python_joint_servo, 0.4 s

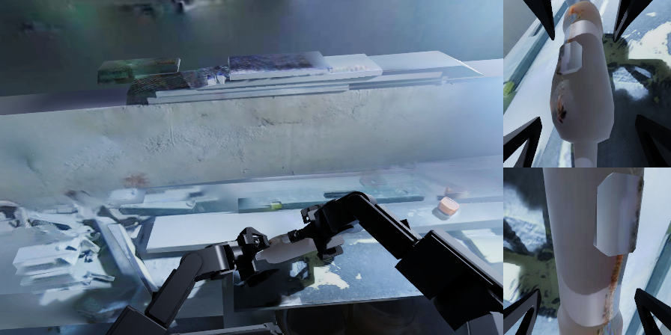R joints -47 36 47 -79 -5 68 40, 510 -221 88, 35 17 -92, 90 20 38, 92. L joints 31 -6 -36 73 1 -44 -18, 482 -88 76, 35 -81 -48, -92 -21 -33, 92. Camera 20 -23 782, 76 -5 -65, -10 -99 -4
right.servo_j([-0.829, 0.624, 0.818, -1.375, -0.091, 1.185, 0.694])
right.gripper.move(0.092)
left.servo_j([0.540, -0.113, -0.629, 1.267, 0.014, -0.775, -0.322])
left.gripper.move(0.092)

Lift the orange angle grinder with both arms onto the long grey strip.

right.servo_j([-0.828, 0.602, 0.842, -1.341, -0.026, 1.160, 0.619])
right.gripper.move(0.091)
left.servo_j([0.560, -0.085, -0.648, 1.211, -0.029, -0.748, -0.275])
